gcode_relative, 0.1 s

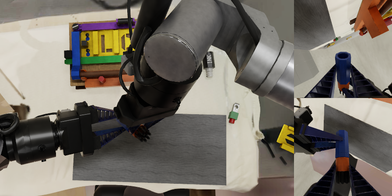R 293 4 186, -39 26 -88, 26 -89 -38, 30. L 309 40 133, 22 -89 -39, 91 5 41, 32. Camera 304 1 749, 10 -3 -100, 0 -100 3

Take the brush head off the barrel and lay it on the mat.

T1 G91 G1 X0.7 Y0.4 Z-0.2 A0.1 B-0.1 C-0.2 S0.0
T2 G91 G1 X-0.5 Y-1.3 Z1.5 A-0.3 B0.0 C-0.3 S0.0
